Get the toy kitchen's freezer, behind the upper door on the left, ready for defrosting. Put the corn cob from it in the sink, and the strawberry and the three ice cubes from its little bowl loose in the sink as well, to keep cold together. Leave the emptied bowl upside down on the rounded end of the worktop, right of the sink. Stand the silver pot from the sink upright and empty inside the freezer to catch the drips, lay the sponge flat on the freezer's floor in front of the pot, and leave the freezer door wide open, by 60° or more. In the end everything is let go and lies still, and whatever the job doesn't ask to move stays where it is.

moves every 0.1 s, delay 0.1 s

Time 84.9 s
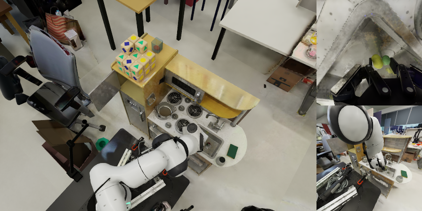C563 R577885377532594515494486599044e506745308

R502499502
hold
hold
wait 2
R500500500501500500514
R500500500501500500512
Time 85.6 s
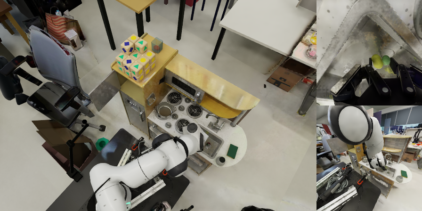C563 R577884378532593515494486599044e506745308

R500500500500500500512
R500500499500500500505
hold
hold
hold
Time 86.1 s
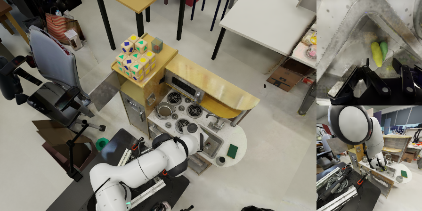C563 R577884378532593516493486599055e506744308

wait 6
R501475498497500500500
R503450496495501499500
R499427495492500498500
R490411492489500497500
R465416497488497493488
R442426501488494489488
R424442505489493485491e432419545
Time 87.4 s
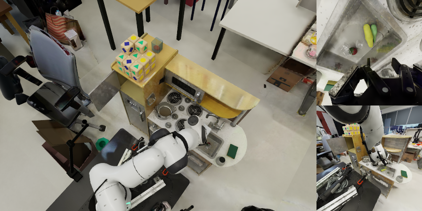C563 R579863383538591514489490599047e502728311

R417451507490493483500e422429547
R417455510493492482500
R420456513496491481500
R427465516501491481500
R432474520506490481500
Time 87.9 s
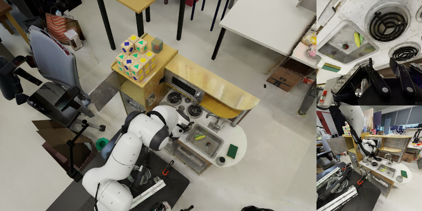C563 R549849394555582513472503596043e478709327

R437485527513489482500
R440494534517488482500
R441500540520486483500
R439503546521485484500e521510496
R458503531516490490500
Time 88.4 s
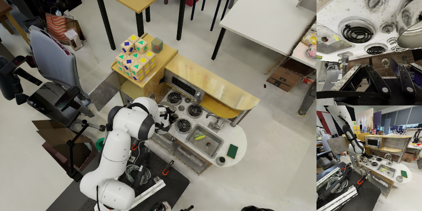C563 R524846410568564536455498589043e464706334

R480501515511495496500
R500496503506499498500
R505491500505500499500
R503490502504500499500
R499490503504499499500
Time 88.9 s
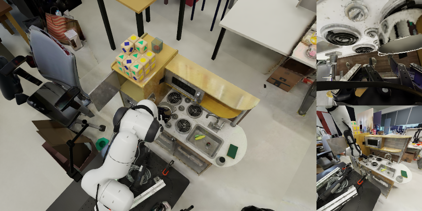C563 R517849415569556545449493586043e469709333

R498490503504499499500
R498491503504499499500
R498491502504500500500
R498491502504500500500
R498491502503500500500
R499491502503499499500
R499491502503500499500
R499491501503500499500
R499491501503500499500
R499491501503500499500
R499491501503500499500
R499491501503499500500
R499492501
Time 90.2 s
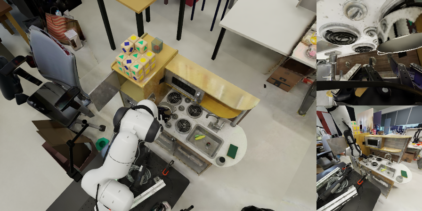C563 R517848415570555546449493586043e469709333

R499494499
R500494498
R499494498
R498494498
R498494498
R498494498
R499502498
R499509498
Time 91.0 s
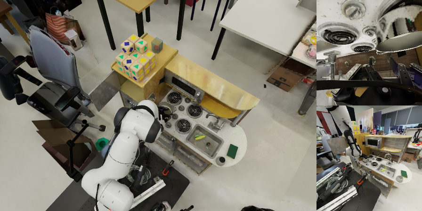C563 R517848416569555547449492586043e470709333

R500516497
R500523498e524522497
R501529498e529527496
R502532499
R504525500
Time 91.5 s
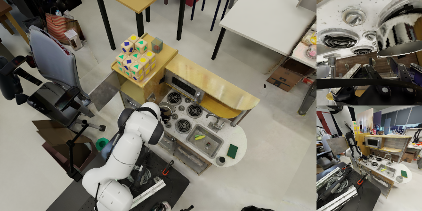C563 R516853415569554548449490585043e474712332

R503516504e514519499
R502508507e509513500
R501505507
R502504506
R503505505
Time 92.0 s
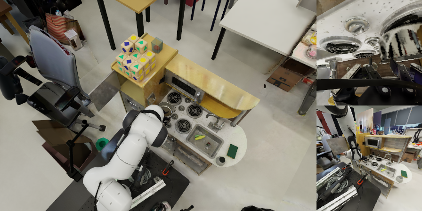C563 R517857414569555548449489586043e478716331

R503505504
R503505504
R502505504
R502505504
R502505504
R502505504
R502505504
R502505504
R502504503
R501503502
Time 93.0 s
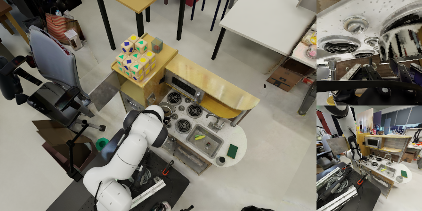C563 R517857415569555548449490585043e478717331

hold
hold
hold
hold
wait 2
R500500499500501500460
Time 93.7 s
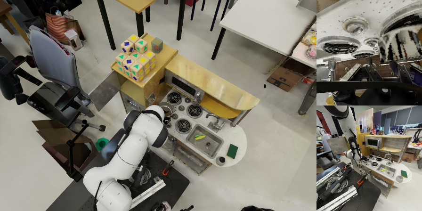C563 R517858415569555548448491585043e479718331

R500500499500501500460
R500500499500500500460
R500500499500500500470
R500500499500500500480
R500500499500500500490
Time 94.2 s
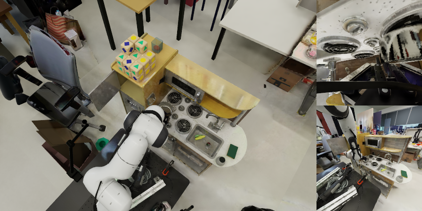C563 R517858415569554548449491585009e479718331

R500500499500500500493
R500500499500500500493
R500500499500500500493
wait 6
R505477491497499503493
R511454484495497506493
R510435469490491507493e510432450
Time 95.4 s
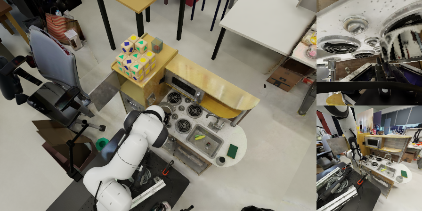C563 R518857415568555547448491585008e479716330

R508419455486486507493e504416437
R497415441483482505493
R487419432482480504493
R462434432486484502493
R442448437491489501493
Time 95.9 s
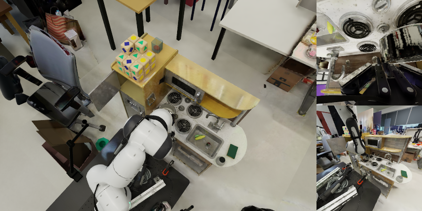C563 R522836401555569547435500576008e481695313

R424463444495493500493e450445464
R416472449498496500493e449453469
R417474461501498500493
R421474470503499500493
R424472489505498500493
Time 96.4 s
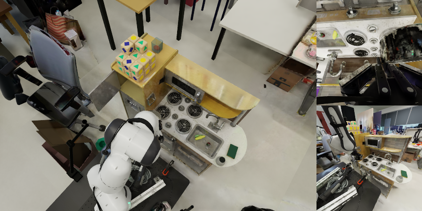C563 R494827386547573549426503567008e468679304

R425470504506496501493
R426470517507495501493
R426471523508495502493
R430472529508495502493
R432473533508496503493e481495501
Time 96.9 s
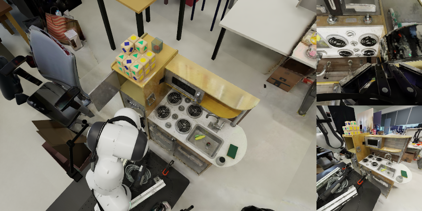C563 R464821391539572557419497559008e456674303

R448472548510500503493e493502507
R463471562511504503493
R485474574511508503493
R499479581511511503493
R513490582513514499493
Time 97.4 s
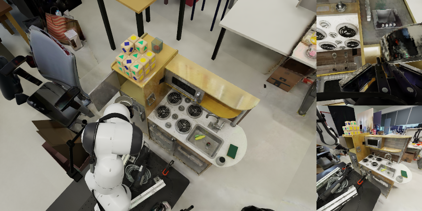C563 R448809410539563567419488558008e453675307

R523499582514516495493
R533513576517519489493
R539523572519521485493e518576572
R541529570521522483493e510589574
R543533570523522482493
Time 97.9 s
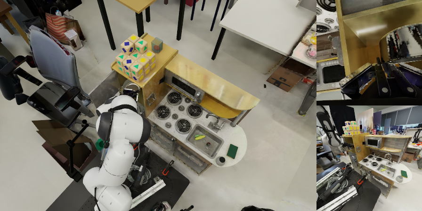C563 R461804437561539569431485570008e459690323

R545532565511520492493
R545528561499517501493
R539516548486512512493
R534504537477508520493
R519506525480504520493
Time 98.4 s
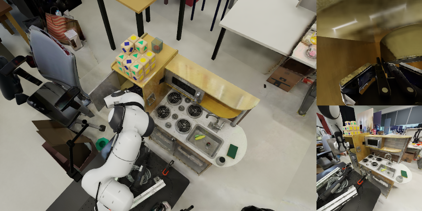C563 R478814456577531555447486583008e463714338

R509510516486501516493
R499512509492500509493
R491514505495499506493
R488511505497499504493
R489506506498499504493
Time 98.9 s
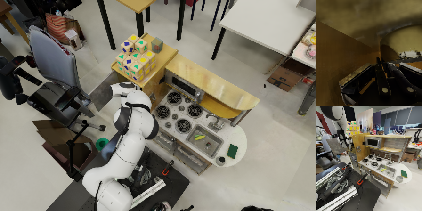C563 R484816459574548547450491586008e468715336

R490504505499500504493
R491504505499500504493
R491504505499500503493
R491504504499500503493
R492504504498500503493
R491504504498500503493
R492504504498500503493
R492504504499500503493
R492504504499499503493
R491504504499499503493
R491504504499499503493
R492504504499499503493
R491504504499499503493
R491504504499499503493
R491504504499499503493
R491504504499499503493
R491504504499499503493
R492504504499500503493
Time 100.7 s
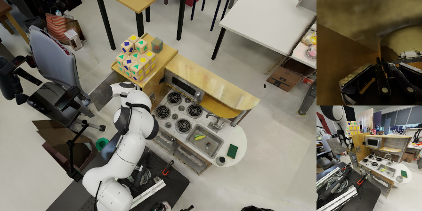C563 R483816460573549547450491586008e468715337

R494503503
R496503502
R498502501
R499502501
R499502501
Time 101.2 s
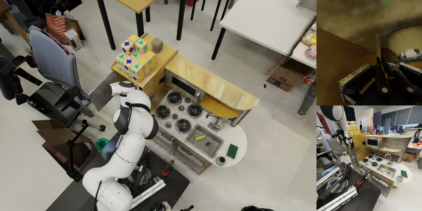C563 R482816461572551547450490586008e468716337

R499502501499500500516
R499502501499500500516
R499502501499500500515
R500501501499500500506
hold
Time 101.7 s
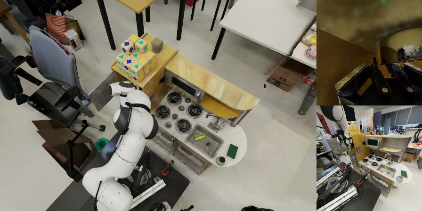C563 R481817460572551547450491586024e468716337

R501499501
R501498501
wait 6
R497476500509498491500
R493453500517496482500
R475440486512488477500
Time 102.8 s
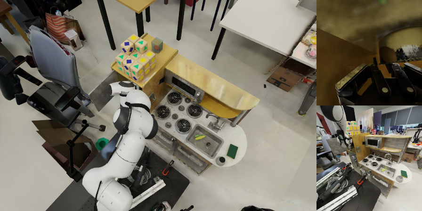C563 R481815462573549549449490586024e467715337

R456435470503481476500
R446440446489478480500
R448443427479478483500
R460454406469482489500e470404431
R471464391463487494500e467407420
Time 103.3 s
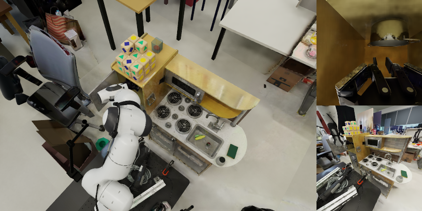C563 R463800454568539561431508572024e459699331

R483470381461490497500
R490474377461492498500
R514476380467496502540
R537478385473499504540
R566479397484504506540
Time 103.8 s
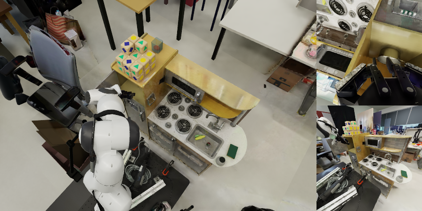C563 R452792420558570542421533552031e448674306

R584480407492508507540
R593482413496510508539
R592484416497512510530
R588486418498512511521
R583488421498512511512
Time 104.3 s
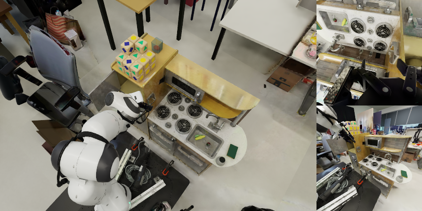C563 R481784395548583530421524557078e434664283

R579491422498511512500
R574494424498511514500
R570498427497510515500
R568502431497509515500
R568511436497508515500
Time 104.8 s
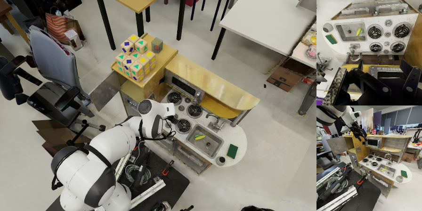C563 R516776371537589526428510569085e435663272

R570518442497507515500
R572529452497504514500
R576540461497502513500
R577551469498500511500
R579558475498499510500
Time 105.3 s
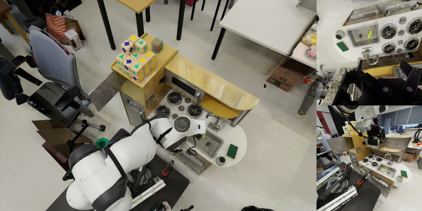C563 R546778351527592528434497575085e446664273

R580563479499498510500
R581565480499497509500
R581569481500496508500
R580573483501495507500
R575580487502494505500
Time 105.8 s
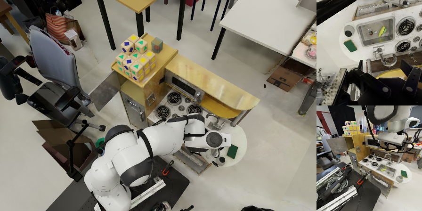C563 R577794341522593530433492574085e468675291

R571585490503493503500
R565591494503492500500
R562594496504491498500
R560596498504491495500
R561597498505491493500e561596492
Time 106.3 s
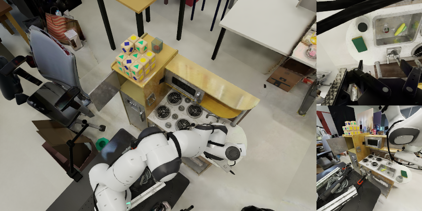C563 R603821336522592533426494567085e494697297

R560596498505491492500e554604489
R560595499505491491500
R549579502504494493500
R537564504504497495500
R526550508504499498500
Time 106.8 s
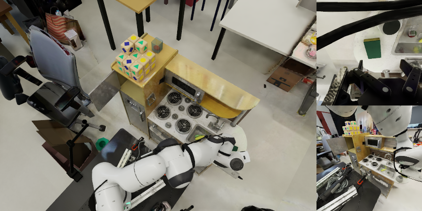C563 R622851334527588538418501557085e510727295

R519541512504500499500
R512529510503500500500
R506521505503500502500
R501515501502501503500
R498512499502501504500
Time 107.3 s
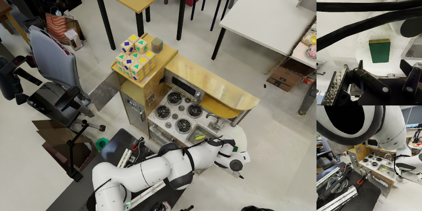C563 R628860338531586540417504556085e512744295

R496511498502501504500
R494512497501501505500
R493513496501501505500
R492513496501501505500
R491514496501501505500
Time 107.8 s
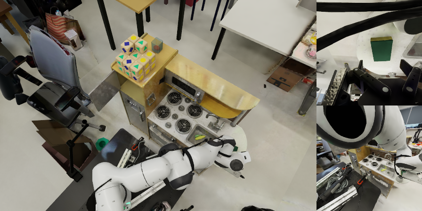C563 R630860338532586540418505556085e512745295

R491514496501501505500
R491514496501501505500
R491513496501501505500
R492513496501501505500
R492512496501501505500
R494509497501501505500
R495508497501501505500
R495507497502501504500
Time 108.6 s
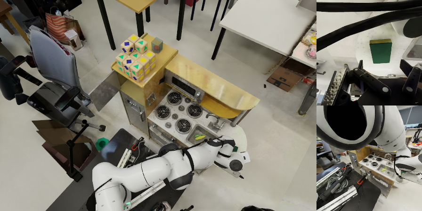C563 R629862338532586540417504556085e512746295

R495507497501501504500
R494508496501501504500
R494508496501501504500
R494508496501501504500
R494508497501501504500
R494508496501501504500
R495507497501501504500
R496505497502501504500
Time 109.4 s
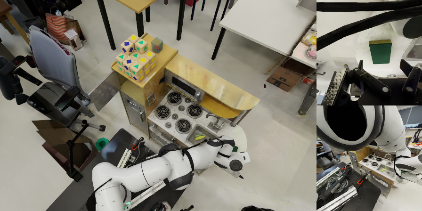C563 R629862338531586540418504557085e512746295

R496504498502501504500
R496504498502500503500
R497504498501500503500
R497504498501500503500
R497504498501500503500
R497510499501500503500
R498516500501500503500
R500520501
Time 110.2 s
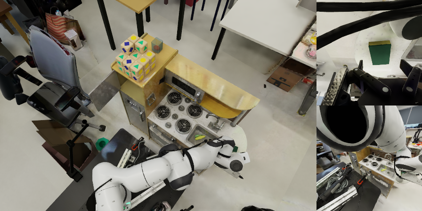C563 R628863338530587540417502556085e512747294

R501523502
R502524502
R503524503
R504523503
R505522503
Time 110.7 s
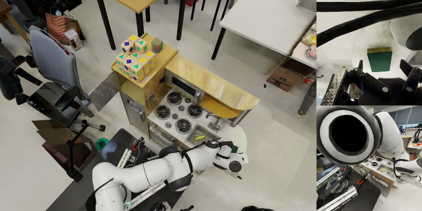C563 R628870338529587541417501556085e511755294

R504516502
R504511501
R503506500
R502503500
R501502499
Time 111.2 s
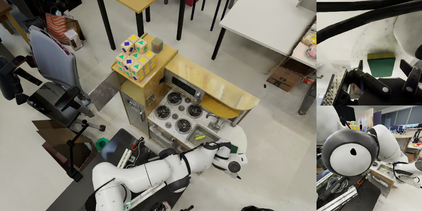C563 R629875339529586541417501556085e510762293

R500502499
R499503498
R499503498
R499503499
R499502499
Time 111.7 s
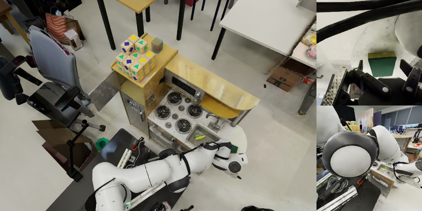C563 R629874339529586541418501557085e510763293

R499502499
R499502499
R498502499
R498503499
R498503499
R498503499
R498502499
R499502499
R499502499
R499502499
R499502499
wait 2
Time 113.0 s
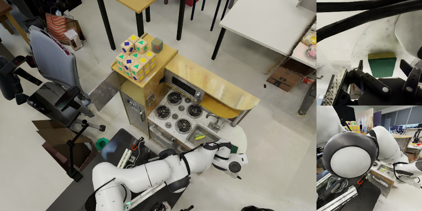C563 R629875339529587541418500557085e510764293

hold
hold
hold
R500499501500501500467
R500499501500501500467
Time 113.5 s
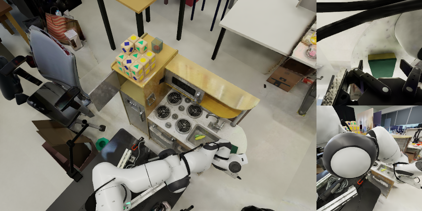C563 R629875339528587541418500557083e510764293

R500500500500500500471
R500500500500500500481
R500500499500500500490
hold
hold
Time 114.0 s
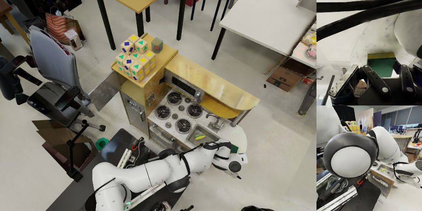C563 R629875339528587541418500557052e510764293

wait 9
R507487502501500498500
R514474504501500497500
R521462507502500495500
R525452509502500494500
R519461508502500496500
R512473505
